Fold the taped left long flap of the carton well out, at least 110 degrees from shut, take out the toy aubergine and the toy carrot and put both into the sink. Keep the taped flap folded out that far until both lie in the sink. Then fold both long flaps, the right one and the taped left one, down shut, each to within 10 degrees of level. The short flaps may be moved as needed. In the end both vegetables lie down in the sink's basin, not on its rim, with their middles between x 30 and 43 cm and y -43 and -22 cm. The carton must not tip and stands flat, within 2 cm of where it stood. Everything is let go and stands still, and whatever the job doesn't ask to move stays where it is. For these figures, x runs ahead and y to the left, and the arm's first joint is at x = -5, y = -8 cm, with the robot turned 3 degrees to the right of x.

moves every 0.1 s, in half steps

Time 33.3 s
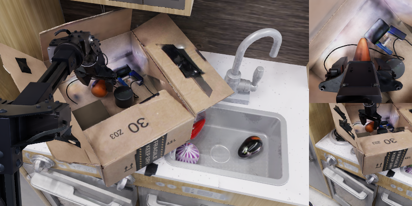C553 R468642371504597522404498528053

R502518499
R502516499
R502518499
R502514499
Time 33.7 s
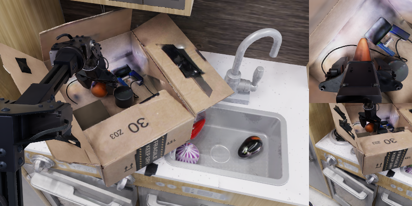C553 R468645371504597522404497528053

R502508499500500500460
R502502499500500500460
R502502499500500500460
R502498501500500500462
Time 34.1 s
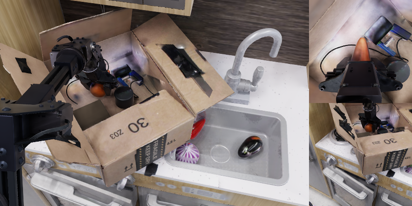C553 R468646371504598522404498528039

R502500501500500500462
R500500500500500500462
R502500501
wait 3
R504452499
R506404500
R515378490
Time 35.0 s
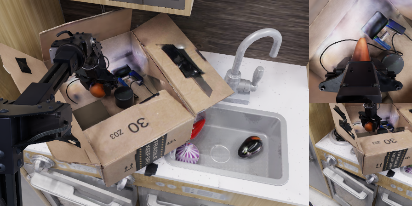C553 R469640368504599517404499529039

R524362490508502500490
R538384478508502500490
R549410468508502500490
R555446460
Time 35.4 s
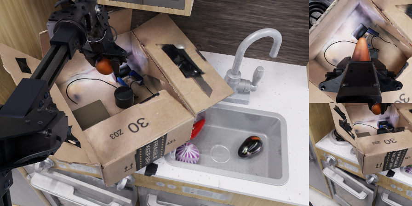C553 R477620365506597523404500528039

R561464455
R562482451
R561488453504502501490
R561490455506504502490
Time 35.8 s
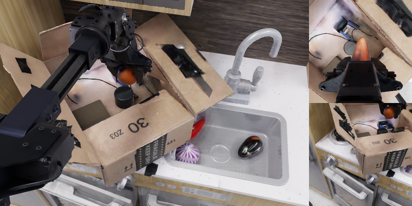C553 R489618356507597521404501528039

R560488457506504502490
R563488456506504502490
R562490458506504502490
R565492456506504502490
